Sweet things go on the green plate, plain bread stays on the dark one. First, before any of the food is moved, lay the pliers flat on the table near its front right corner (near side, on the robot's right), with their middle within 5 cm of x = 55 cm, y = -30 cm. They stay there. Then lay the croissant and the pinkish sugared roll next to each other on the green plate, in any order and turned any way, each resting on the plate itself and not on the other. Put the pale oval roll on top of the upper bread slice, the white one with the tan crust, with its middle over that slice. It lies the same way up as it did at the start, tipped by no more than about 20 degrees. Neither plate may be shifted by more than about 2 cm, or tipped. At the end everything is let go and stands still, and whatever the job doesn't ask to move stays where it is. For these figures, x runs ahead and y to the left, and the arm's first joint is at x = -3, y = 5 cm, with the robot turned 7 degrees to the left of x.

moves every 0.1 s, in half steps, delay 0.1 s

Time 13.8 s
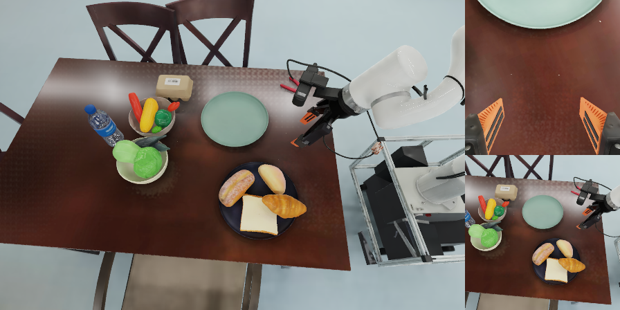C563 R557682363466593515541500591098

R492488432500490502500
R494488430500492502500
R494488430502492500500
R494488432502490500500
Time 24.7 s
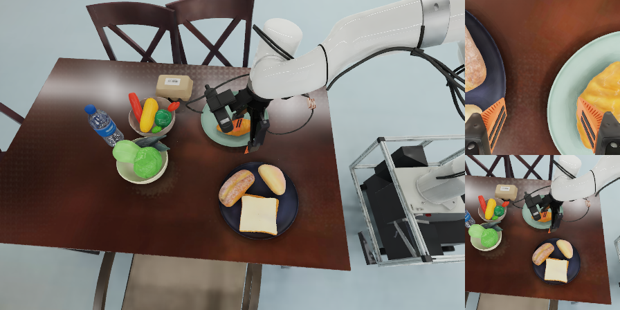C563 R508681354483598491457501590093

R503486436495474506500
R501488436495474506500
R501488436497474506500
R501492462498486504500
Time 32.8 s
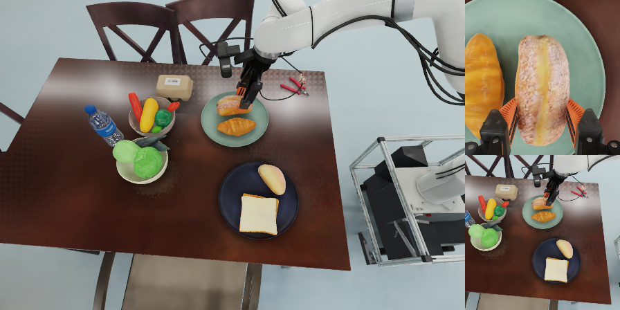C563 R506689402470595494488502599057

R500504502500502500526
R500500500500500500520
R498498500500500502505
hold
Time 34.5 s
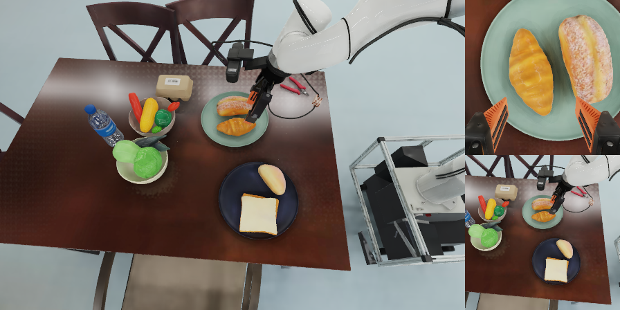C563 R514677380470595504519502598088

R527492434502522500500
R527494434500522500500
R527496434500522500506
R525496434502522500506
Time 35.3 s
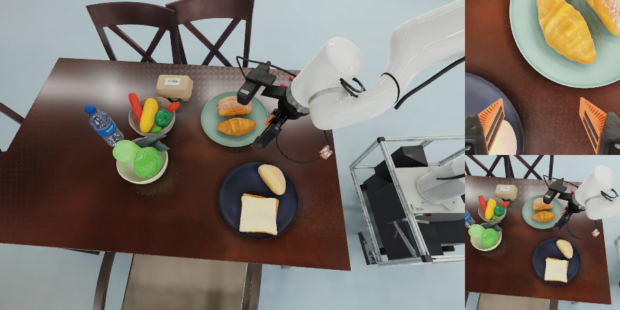C563 R524675356473595515551501586096

R525502436502520500500
R527502434500522500500
R529504435500522498500
R527504436502522498500
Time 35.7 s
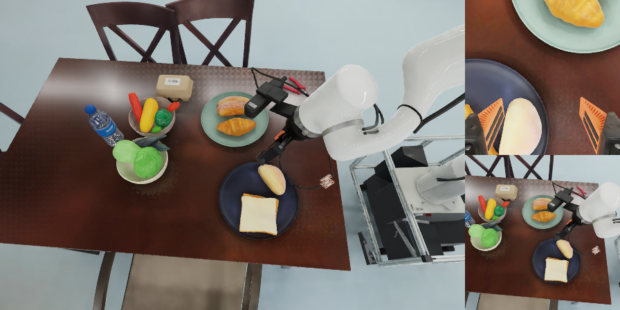C563 R529675342476595519566501575096

R515504463502512500500
R513506465500508500500
R517508462500514498500
R517504460502512498500
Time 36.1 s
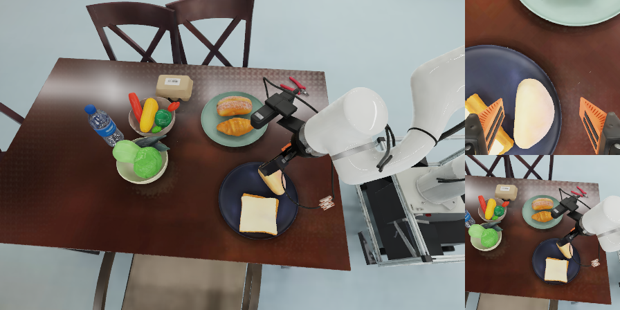C563 R533675333479595522574501567096

R506504477502508500500
R506506481
R508508481500504500500
R510508481500506498500
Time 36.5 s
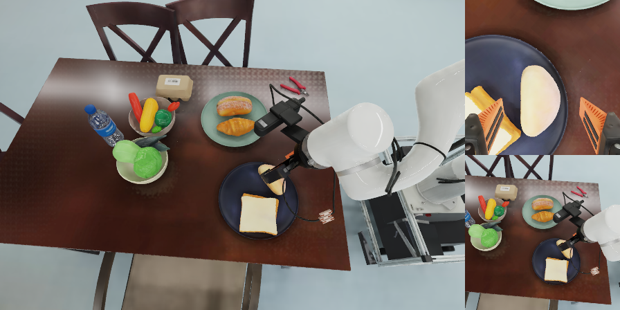C563 R534676328480595524578501562096

R507506485
R505506488
R505506490502502500500
R507506489502504500500
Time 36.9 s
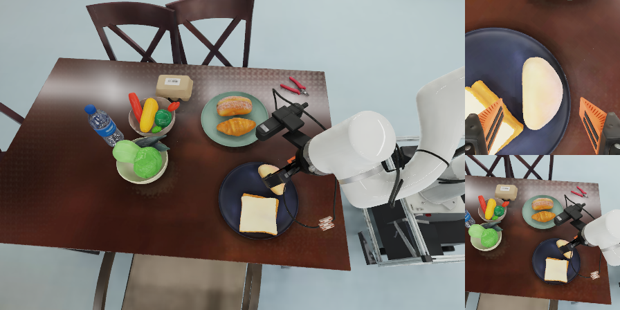C563 R535677325481595525580501560096

R507506487
R505508492500502498500
R504506496
R502504498
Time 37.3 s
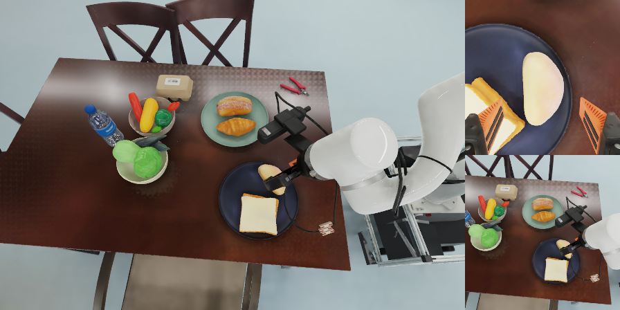C563 R536677323482595525581500559096

hold
R502502498
R502502498
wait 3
R498516504500502500487
R495532508500502500487
R493544513500500500490
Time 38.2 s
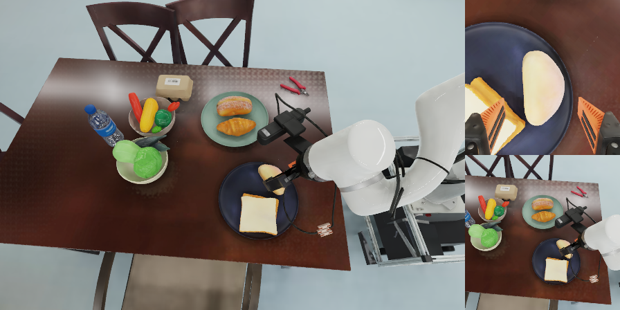C563 R536679323482595525582500558089

R493548517
R495542514
R495534512
R495524508
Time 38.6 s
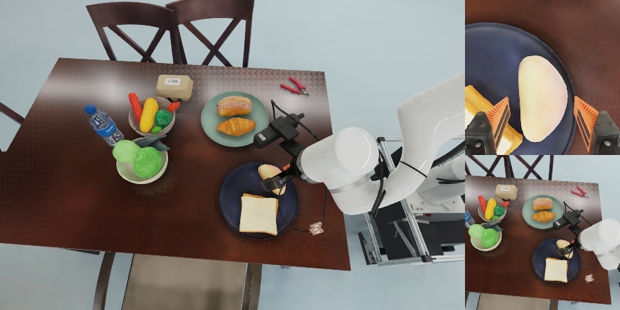C563 R535688325482595525582500558083

R497520508
R499512506502500500460
R500506504502500500460
R500502502500500500460
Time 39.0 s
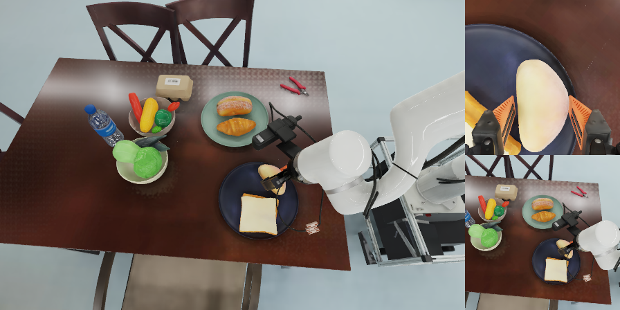C563 R534691327482595525582500558055

R500500502500500500460
R500500502500500500460
R500500502500500500460
R500494502
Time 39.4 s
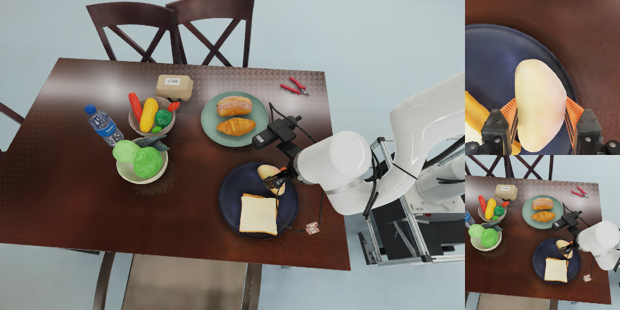C563 R534691327482595525582500558055

R500486500
R498466496
R493450491
R486442477
R481442469
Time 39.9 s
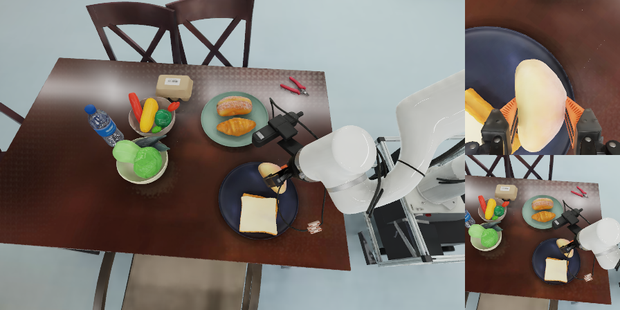C563 R534685326483595526582499557055

R486464479
R493488493
hold
hold
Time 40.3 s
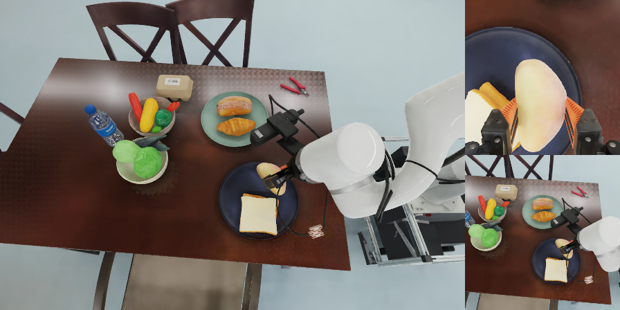C563 R532679323482595525582500558055

hold
R490496475
R480494453
R473496442
R473496444
R473498444
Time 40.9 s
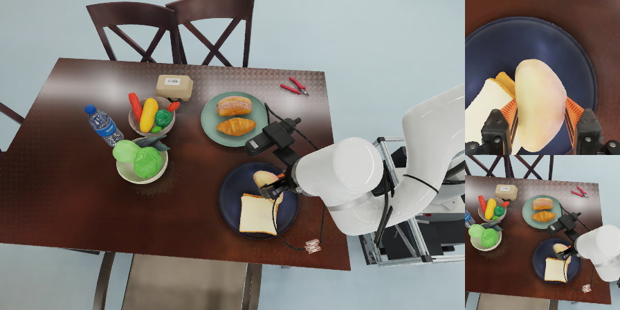C563 R528678314482595525582500558055

R473500444
R483502465
R486502471
R485502469
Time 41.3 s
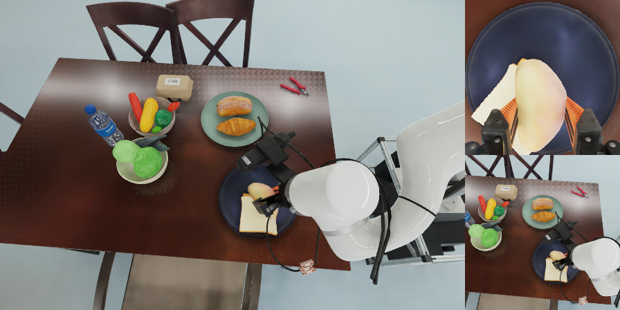C563 R524677304482595525582500558055

R485504465
R490502477
R493506485
R495510486
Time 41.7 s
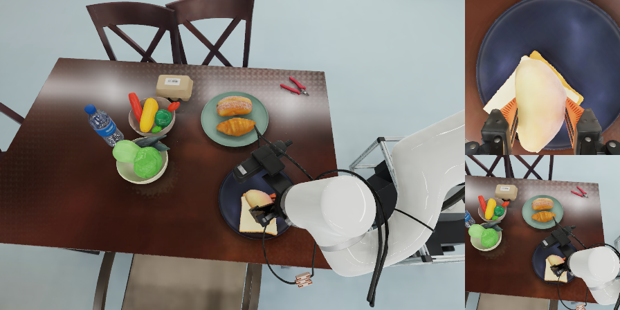C563 R522678299482595525582500558055

R495512488
R495510490
R495508490
R495506490
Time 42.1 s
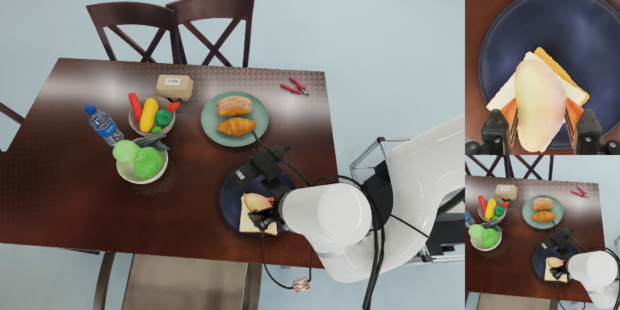C563 R521680297482595525582500558055

R495506490
R497506492
R498504496500500500531
R498502500500500500531
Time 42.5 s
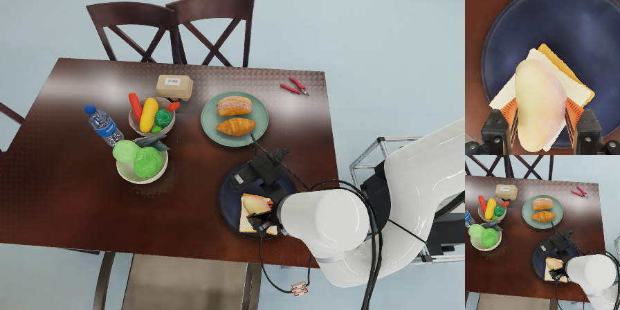C563 R520682295482595525582500558057

R500500500500500500525
R500500500500500500507
hold
hold
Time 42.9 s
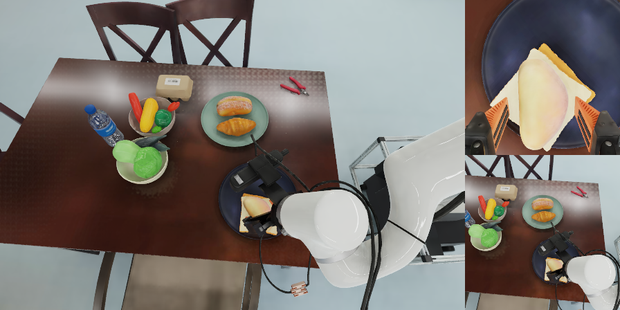C563 R520682295482595525582500558084

hold
R502474498500500500506
R503450494500500500506
R503422488500500500514
R505406486500500500511
R501418486498500502516
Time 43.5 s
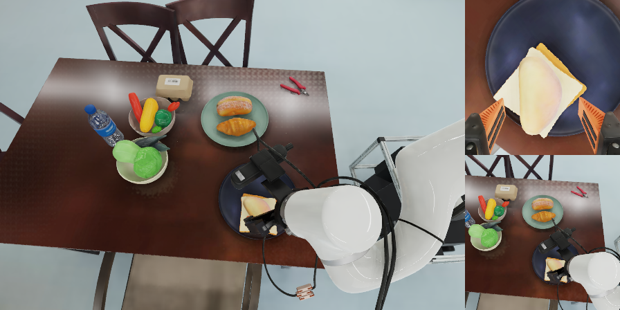C563 R522671294484595526582498557096

R499436488498500504511
R500466496500500502507
R500486498
hold
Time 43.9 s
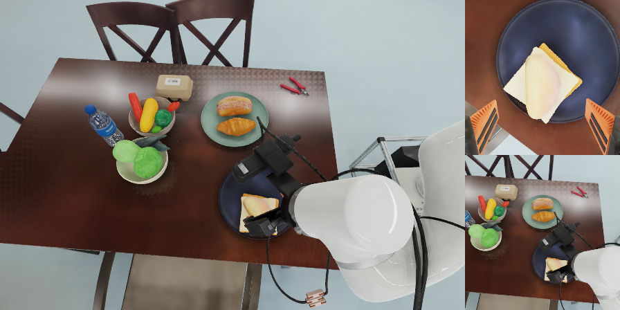C563 R522661293483595525582499557109

hold
hold
hold
hold
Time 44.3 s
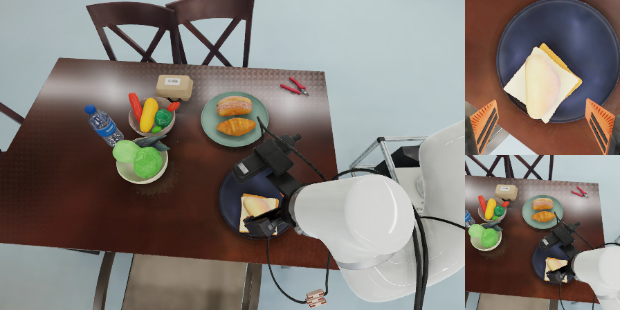C563 R522661293483595525582499557110

hold
hold
hold
hold
